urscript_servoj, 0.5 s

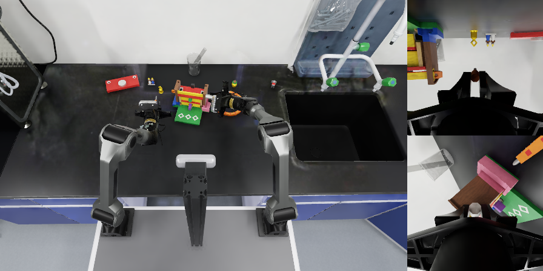R joints 10 131 -87 -82 -35 9, 544 -77 108, 58 67 -46, -70 13 -70, 19. L joints -19 126 -55 -23 -54 10, 519 189 96, 97 -1 -22, 1 100 1, 12. Camera -199 -12 1038, 50 -2 -87, -1 -100 2
servoj([0.1816, 2.2788, -1.5223, -1.4313, -0.6175, 0.1643]) # right
rq_move(200) # right
servoj([-0.3365, 2.1921, -0.9666, -0.4049, -0.9348, 0.1788]) # left
rq_move(220) # left

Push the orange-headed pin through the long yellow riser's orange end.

rq_move(255) # right
servoj([-0.4269, 2.1619, -0.8952, -0.3309, -1.0074, 0.1154]) # left
rq_move(255) # left
